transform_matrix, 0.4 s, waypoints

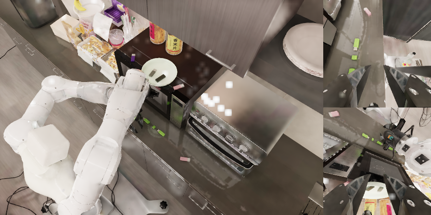R 521 -12 331, 40 22 -89, -46 89 1, 33. L 440 -12 55, 2 -49 -87, -100 -3 0, 32. Camera 123 -486 1242, 37 35 -86, 69 -72 0
right matrix: -0.793 -0.458 0.400 0.521 -0.403 0.889 0.219 -0.012 -0.456 0.012 -0.890 0.331; gripper: 0.033
left matrix: 0.028 -0.999 0.016 0.440 -0.870 -0.033 -0.493 -0.012 0.493 0.000 -0.870 0.055; gripper: 0.032

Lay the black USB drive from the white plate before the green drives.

right matrix: -0.854 -0.178 0.490 0.566 -0.156 0.984 0.085 0.008 -0.497 -0.003 -0.868 0.361
left matrix: 0.028 -0.999 0.015 0.440 -0.870 -0.032 -0.493 -0.012 0.493 0.001 -0.870 0.055; gripper: 0.033
